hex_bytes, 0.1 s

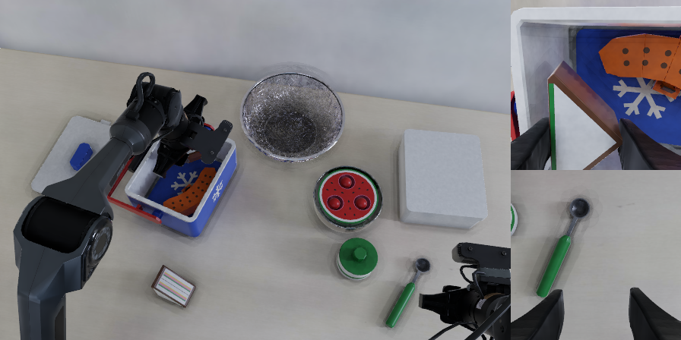R 326 816 186, 5 94 33, 99 1 -16, 46. L -128 862 497, 11 97 20, -44 23 -87, 46. Camera 963, 0 89 46, 100 0 0

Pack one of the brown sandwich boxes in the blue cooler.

8008008008008008008B580180B83E800800800993
